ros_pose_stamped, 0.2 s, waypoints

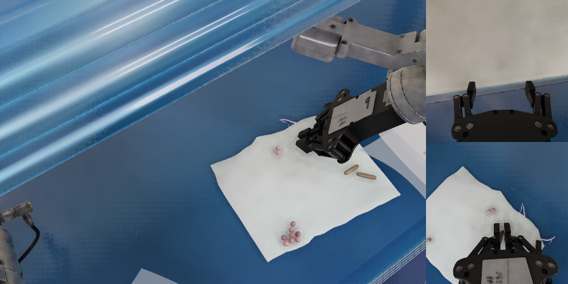R 433 -111 23, 49 37 -79, 61 -79 1, 6. L 569 235 119, 96 -13 -26, -13 -99 0, 70. Camera 172 210 563, 48 -34 -81, -57 -82 0
right_pose: {position: {x: 0.4333, y: -0.1108, z: 0.0229}, orientation: {x: -0.895, y: -0.306, z: -0.309, w: 0.101}}
right_gripper: {position: 0.0056}
left_pose: {position: {x: 0.5689, y: 0.2350, z: 0.1190}, orientation: {x: 0.792, y: -0.053, z: 0.607, w: 0.040}}
left_gripper: {position: 0.0698}

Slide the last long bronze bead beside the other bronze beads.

right_pose: {position: {x: 0.4350, y: -0.1120, z: 0.0269}, orientation: {x: -0.894, y: -0.308, z: -0.309, w: 0.102}}
right_gripper: {position: 0.0014}
